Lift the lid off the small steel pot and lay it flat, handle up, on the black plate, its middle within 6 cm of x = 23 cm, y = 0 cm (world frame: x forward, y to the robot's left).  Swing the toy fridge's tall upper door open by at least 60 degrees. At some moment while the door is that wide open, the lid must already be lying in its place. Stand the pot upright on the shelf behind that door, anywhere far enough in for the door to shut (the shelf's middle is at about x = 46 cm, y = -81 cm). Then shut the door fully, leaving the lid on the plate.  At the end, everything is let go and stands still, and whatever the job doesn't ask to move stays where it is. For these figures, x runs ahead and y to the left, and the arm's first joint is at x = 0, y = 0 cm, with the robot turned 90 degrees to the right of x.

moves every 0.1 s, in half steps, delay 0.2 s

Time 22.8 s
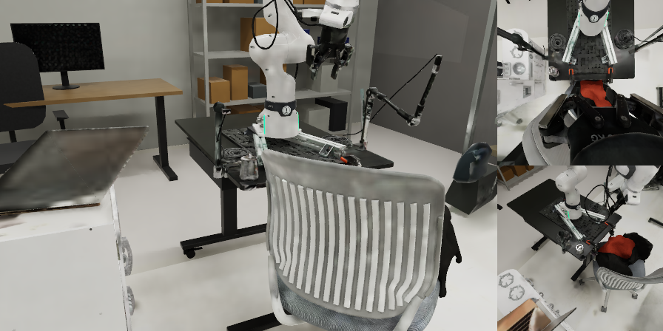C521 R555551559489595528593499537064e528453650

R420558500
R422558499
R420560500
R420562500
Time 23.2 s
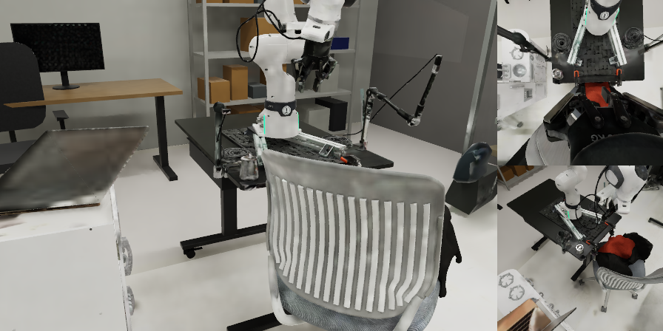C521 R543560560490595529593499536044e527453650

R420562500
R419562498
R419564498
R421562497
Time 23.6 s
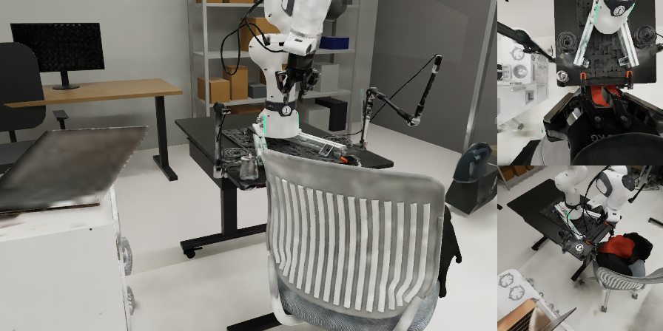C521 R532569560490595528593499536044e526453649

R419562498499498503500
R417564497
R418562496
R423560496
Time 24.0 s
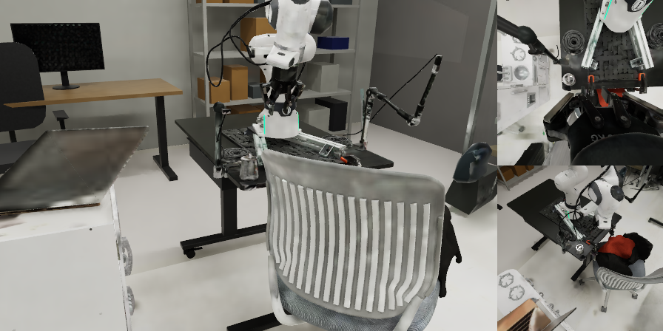C521 R521578561490595528593499536044e525453645

R430554497
R439546496498498501500
R450538495
R459532495
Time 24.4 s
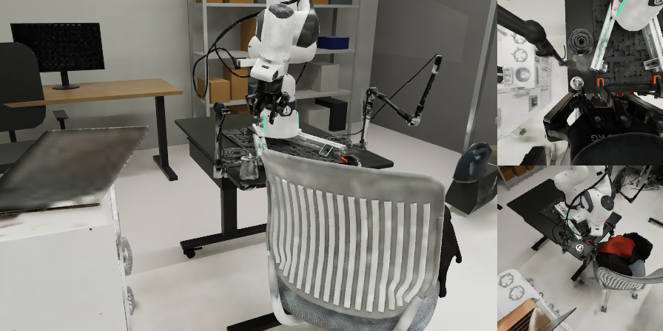C521 R511585561490595529594499535044e525454640

R463526495
R468522495
R470518495
R472516495
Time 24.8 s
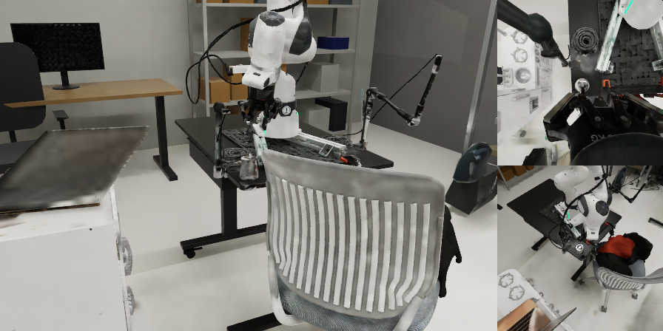C521 R505591561490595529594499535044e525454636

R473516496
R473516496
R475514495
R479510495
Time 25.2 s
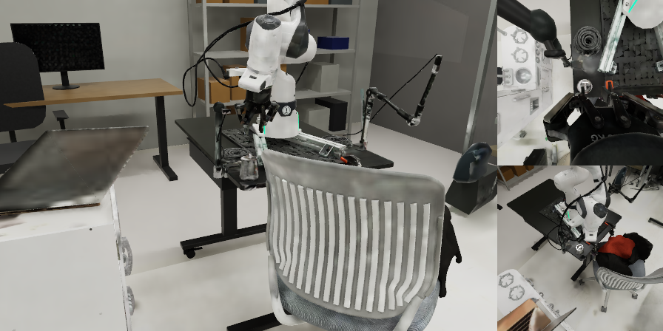C521 R503593561490595529594499535044e525455634

R484506495
R486504496
R488502495
R489502497
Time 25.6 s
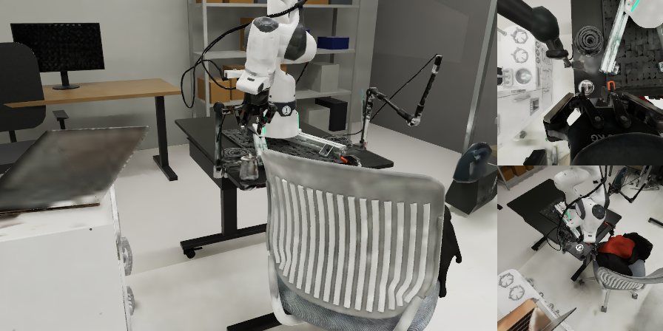C521 R502594561490595529594499535044e524455633

R492502498
R497502499
hold
hold
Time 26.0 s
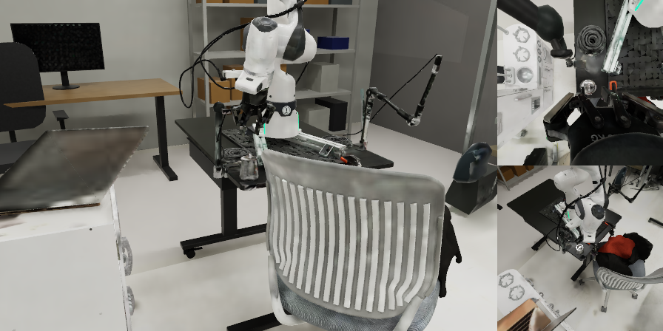C521 R500594561490595528593500536044e524455633

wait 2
R502518499
R502536499
R500556500
R501564502
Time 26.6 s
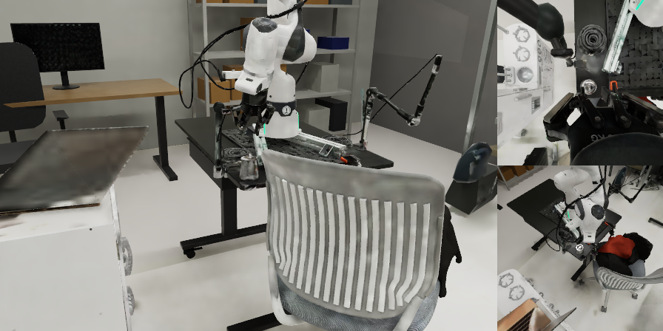C521 R500595561489596527593500536044e524455632

R500562500
R500552500
R501538497
R501530497
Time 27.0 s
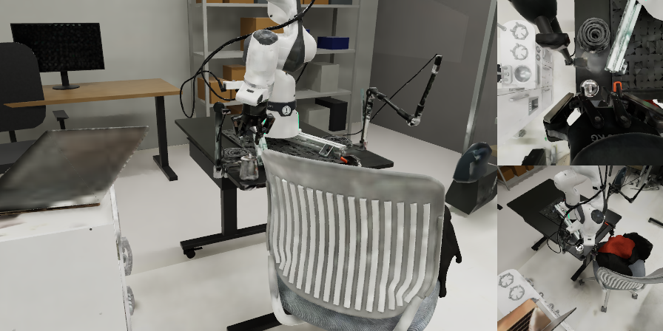C521 R500603561489595527593500538044e525456625

R503524496501506497500
R503520496501506497500
R504520495501506497500
R503520494
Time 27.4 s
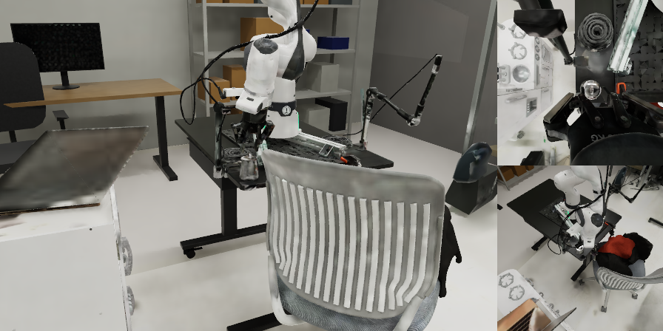C521 R500608561488595528593500538044e525458621

R503520494
R503514494
R503510494
R502504492
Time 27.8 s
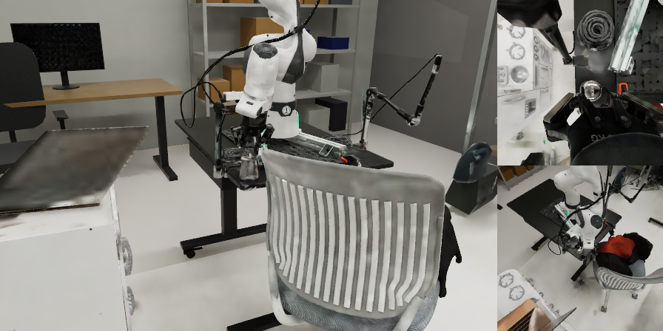C521 R500611562488595528593500537044e526459618

R504500491
R504498491
R504498491
R502498492
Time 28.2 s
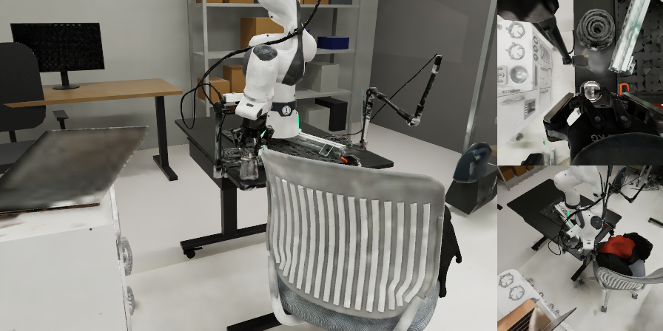C521 R500612562488595528593500537044e526459617

R502500495
hold
hold
hold
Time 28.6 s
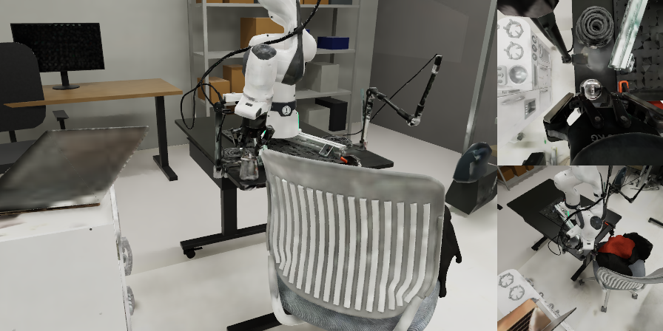C521 R500612560490596528593500536044e526459617

hold
hold
hold
hold
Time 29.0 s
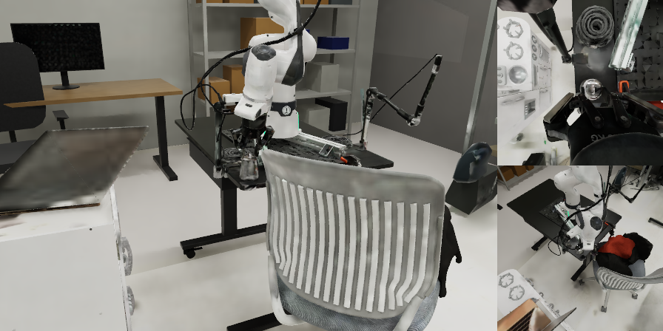C521 R500612560490595528593500536044e526460616

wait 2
R499498503500500500460
R499498503500500500460
R501498502500500500460
R501498502500500500470
R501498502500500500480
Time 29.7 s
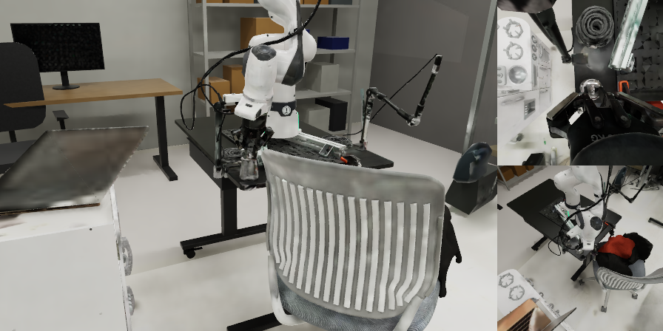C521 R500612560490595528593499536025e526460616

R501498502500500500490
hold
hold
hold
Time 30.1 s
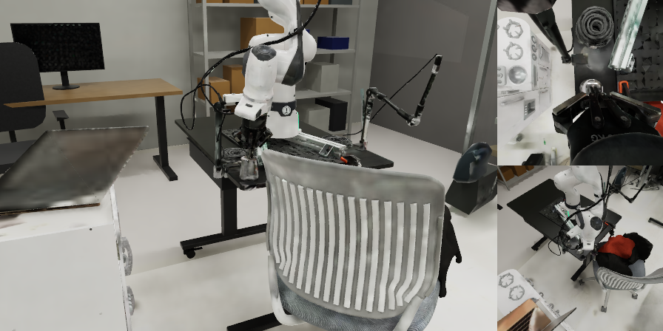C521 R500612561490595528593499536005e526460617

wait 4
R500482500
R500466500
R500450500
R499442498
R499454498
R497472499
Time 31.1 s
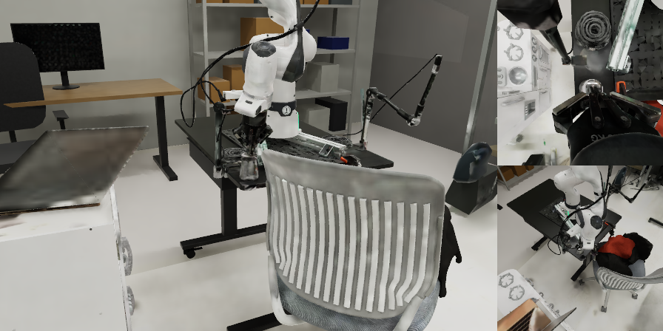C521 R500608561491595529594499535005e526458619

R496488500
R495498503
R495502503
R495502503
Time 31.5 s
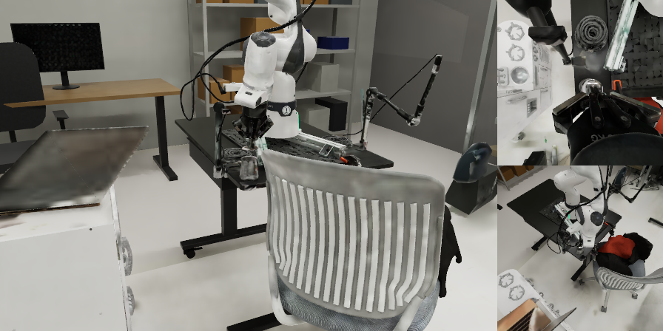C521 R501604560491596528594498535005e525457624

R496502502
R496502502
hold
hold
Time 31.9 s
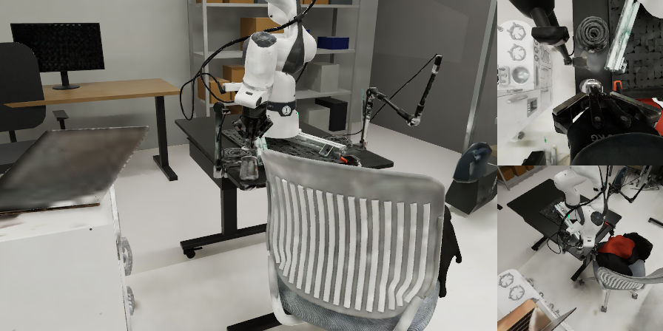C521 R500603560490595528593499536005e525457624

hold
hold
hold
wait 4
R519502510498504501496
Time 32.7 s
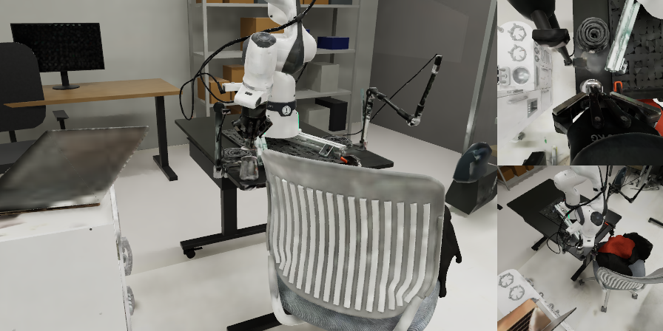C521 R500604561490595529593499536005e525457624

R538502520498510501496
R562504535498514501496
R578502544497518499496
R583500544496520497496
R588500546496522497496
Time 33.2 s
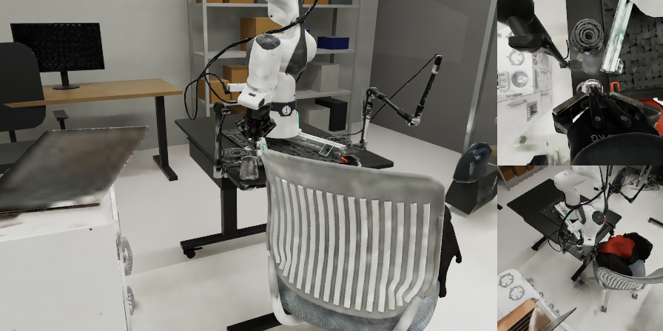C521 R504605564490595530595500531005e526457625

R591502547495524496496
R592504548495524496496
R593510550495526496496
R592514553495526496496
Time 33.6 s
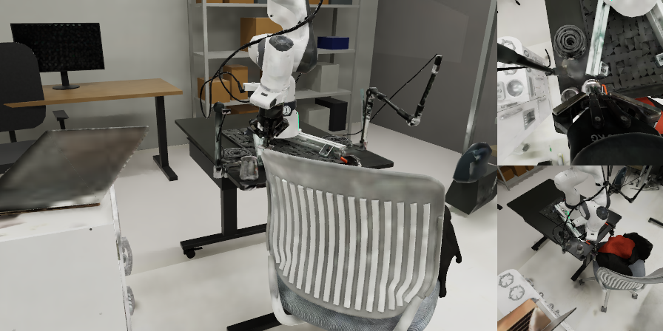C521 R514605570492595531597501523005e527455629

R588516550494526497496
R586524549494526497496
R583530549495526496496
R576532543495524496496
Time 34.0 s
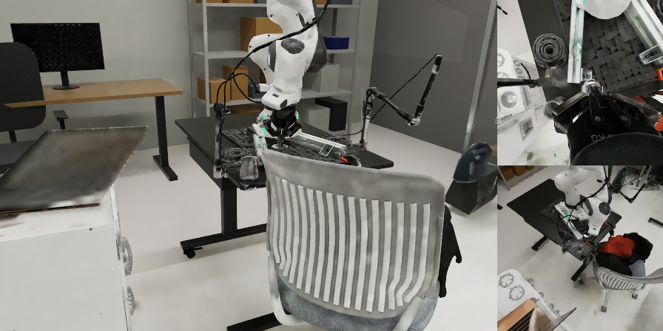C521 R527608579496595532600501509005e528455633

R565538536496520497496
R555542527496516497496
R546544518497512499496
R537544514499510498496
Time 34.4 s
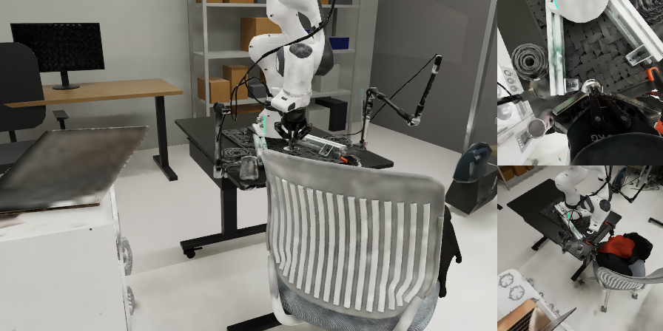C521 R537612585500595531600500500005e529454634

R527540508500508500496
R520538503
R516534500
R512532498
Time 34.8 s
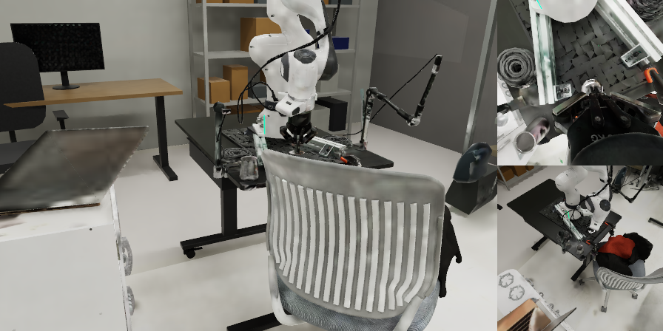C521 R542617589501595530600500495005e532455630

R512532498
R512532496
R513532495
R512528493
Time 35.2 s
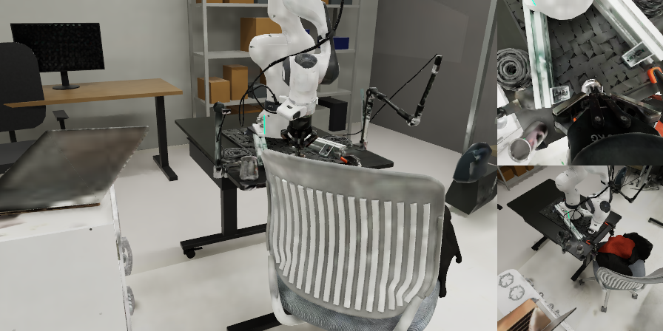C521 R543620590501595530600501494005e534456626

R510522493
R509516491
R508512489
R509510486
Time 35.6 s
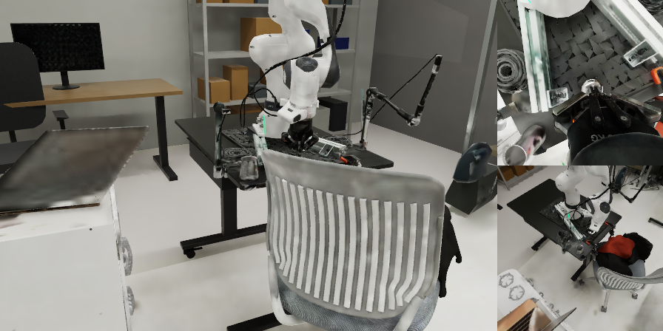C521 R543623590501595530600501493005e535457623

R509510488
R506508490
R503508494
R501504497
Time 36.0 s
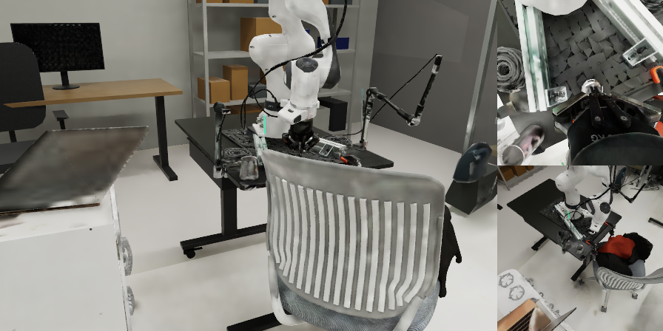C521 R544623590502595530600500493005e536458622

hold
hold
hold
hold
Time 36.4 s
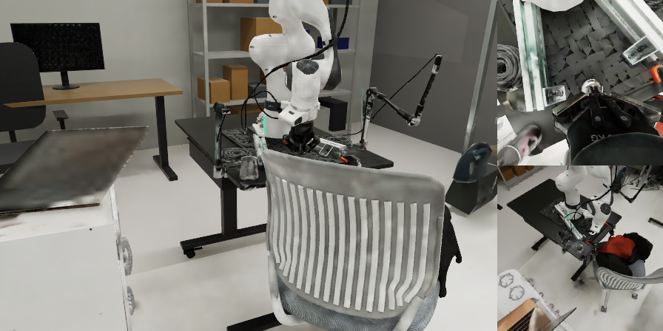C521 R545624589502595530600500494005e536458620

R498498501499500498540
R498498501499500498540
R498498501500500500537
R498498501500500500527
R498498501500500500517
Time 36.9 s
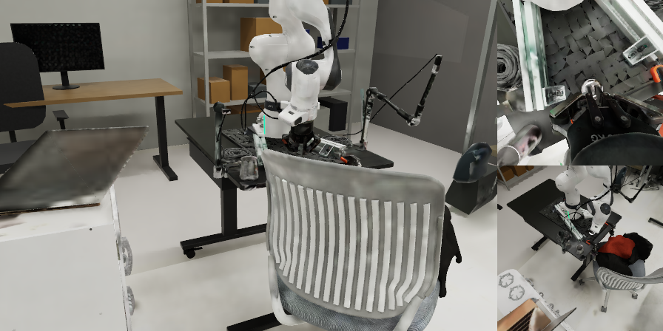C521 R545624589502595530600500494022e536458620

R498498501500500500508
hold
hold
hold
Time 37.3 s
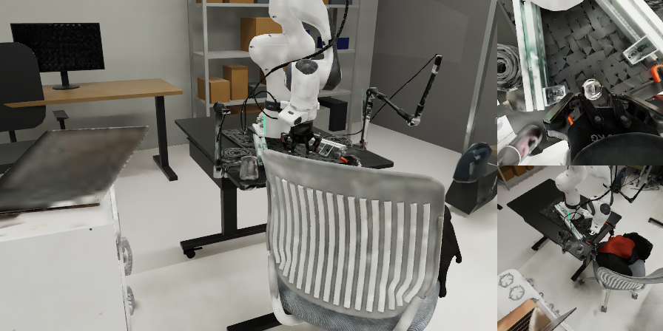C521 R545624589502595530600500494044e536458620

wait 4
R501476502
R500456500
R492418489498504501500
R482388480496512500500
R470390457491520500500
R463404443487526500500
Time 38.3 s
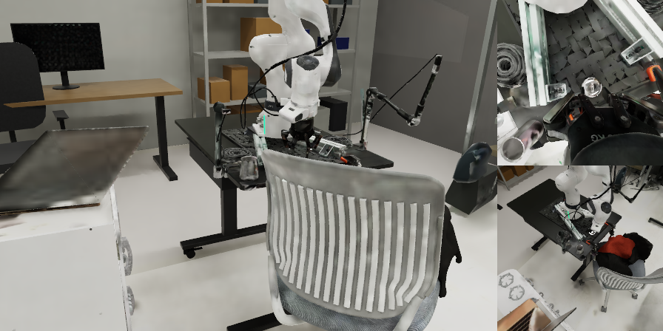C521 R545621588502595530600500495044e535457623

R456424435486528503500
R467452456493522504500
R466466453494522506500
R463472443494526506500
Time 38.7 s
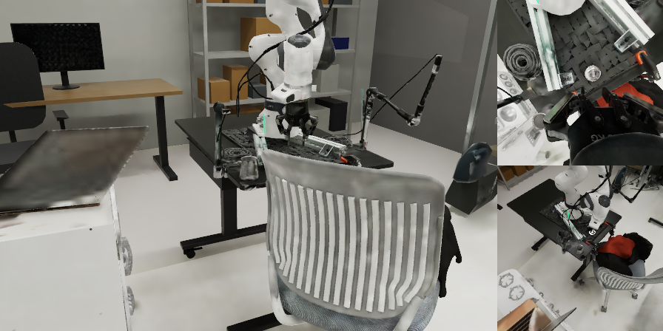C521 R539607578505598521599498485044e528454640

R455472429489530506500
R463478443493522504500
R458482439492524506500
R455484433490526507500
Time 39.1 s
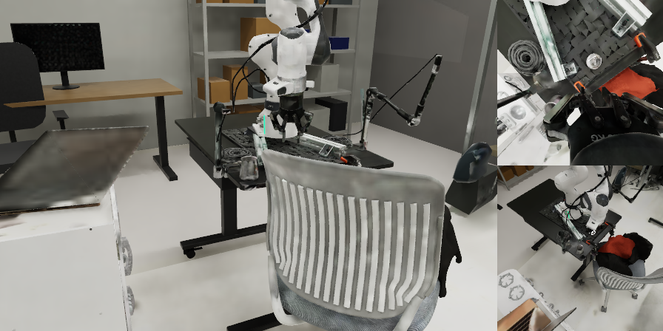C521 R534603570506599515597498474044e527454642

R449484421487530509500
R460492438490524507500
R454498436490524507500
R448502433491528509500
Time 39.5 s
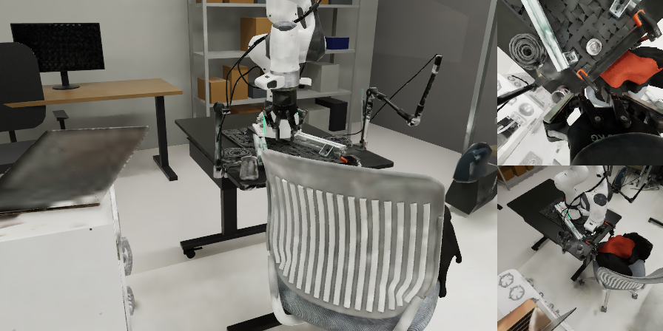C521 R528599561505600508593498463044e526454642

R441502423488530511500
R428506421488532511500
R420510423489534513500
R418512428489534513500
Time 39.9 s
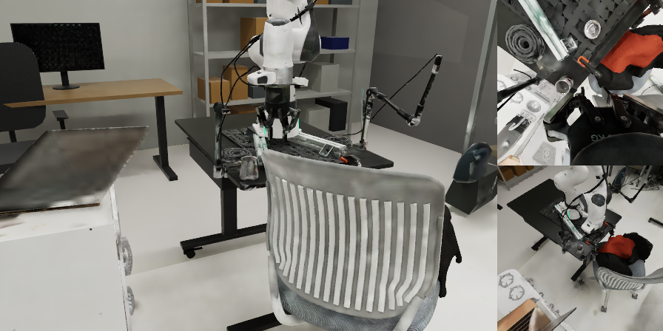C521 R521597553502600501588498452044e526454639

R416520432489534513500
R415526434489534513500
R416532436489534513500
R414538437491534514500
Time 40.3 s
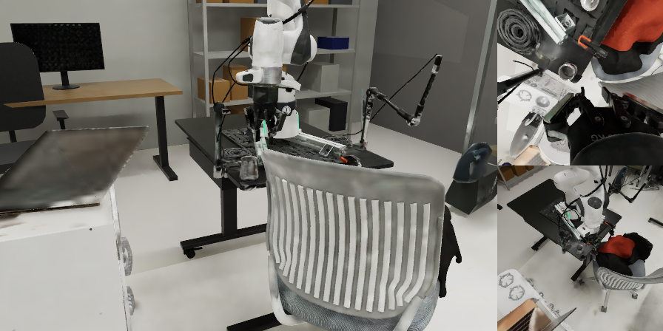C521 R510596543497600493579498439044e525455634

R414544437491534514500
R414548437491536514500
R412552438492534515500
R413556440492534515500
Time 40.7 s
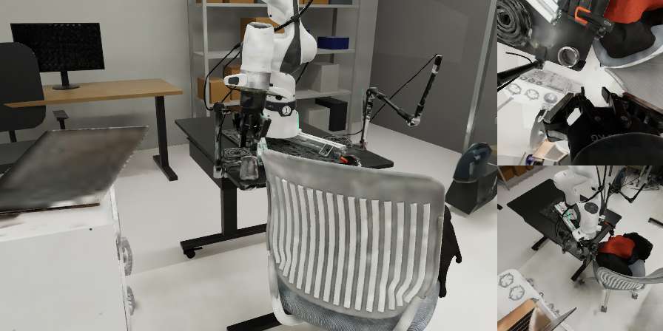C521 R498599536490599488568499427044e524457625

R411560439492534515500
R435548451495524512500
R437552450498524513500
R436552448496524514500
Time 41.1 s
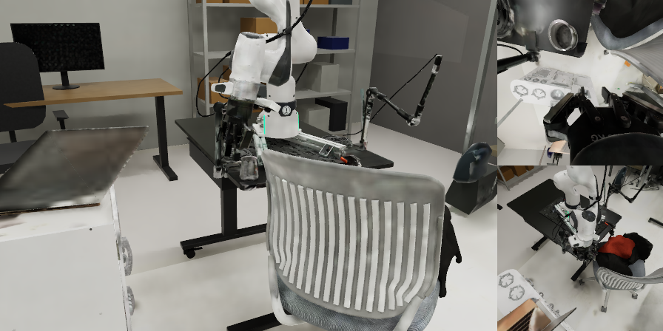C521 R486605530482597486556499417044e523461615

R427556444494526514500
R441548454496520514500
R437554454496520514500
R435556451497520515500
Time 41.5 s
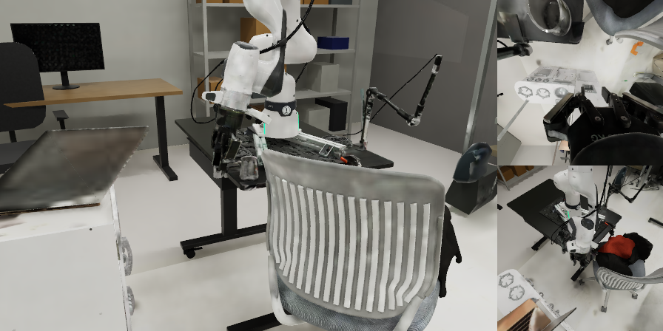C521 R477611525476596487546499411044e523466605

R426560447495524516500
R441550454496518514500
R439554453496518514500
R435558451496518514500
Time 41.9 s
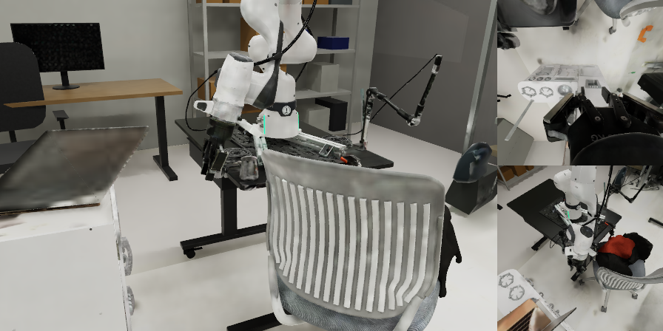C521 R468617521471595488537500407044e523472596

R424562448495522516500
R440552455496516514500
R439558453496516514500
R436560453497514515500
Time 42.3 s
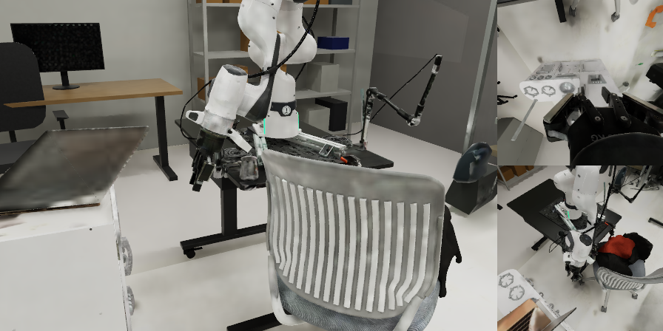C521 R461622518466593489530500405044e523479589

R428564450497516515500
R441552457496512514500
R438558456496512514500
R433562456496510514500
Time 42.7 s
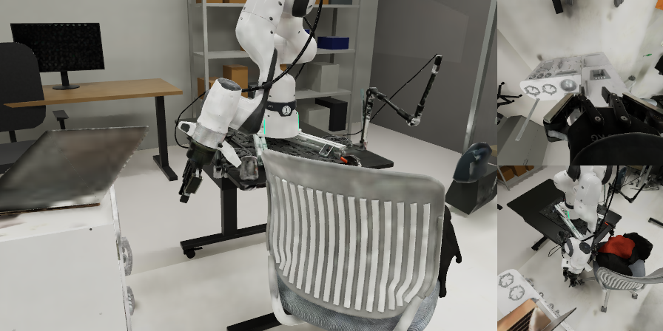C521 R452630513460591492522501403044e523489580

R424568452496510514500
R437556459497508511500
R434560463498502513500
R434566465496498514500
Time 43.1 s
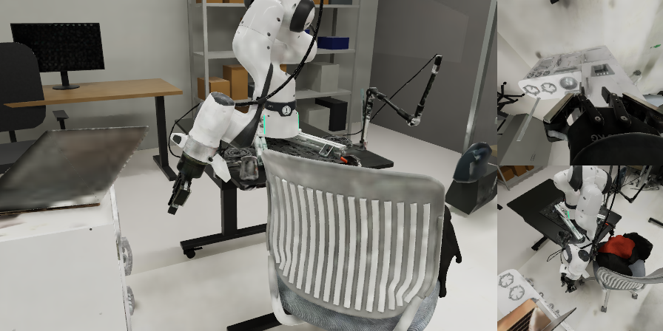C521 R443637510456590493518501402044e521499575

R429572465496496514500
R426580472495492512500
R423584480495486512500
R428580484495484512500
